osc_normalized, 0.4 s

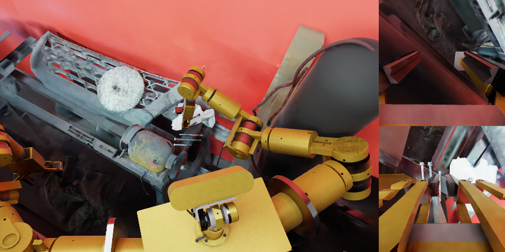R 503 -81 70, 4 12 -99, 96 -30 0, 15. L 351 489 189, 2 0 -100, 0 -100 0, 91. Camera -170 87 1255, 49 -14 -86, -27 -96 0

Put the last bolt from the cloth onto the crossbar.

[0.032, -0.015, -0.001, -0.008, -0.006, 0.077, 0.67, 0.000, 0.000, 0.000, 0.000, 0.000, 0.000, -1.00]
